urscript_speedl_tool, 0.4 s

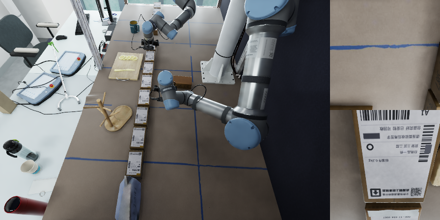R -114 922 1328, 2 87 50, -100 0 4, 88. L 15 870 757, 2 88 48, -100 0 4, 87. Camera 1003, 1 82 57, 100 -1 0

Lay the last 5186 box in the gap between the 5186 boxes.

speedl(in_tool([0.087, -0.057, -0.087, 0.05, 0.37, 0.52]), a=5) # right
rq_move(0) # right
speedl(in_tool([-0.001, 0.000, 0.000, 0.00, 0.00, 0.00]), a=5) # left
rq_move(0) # left
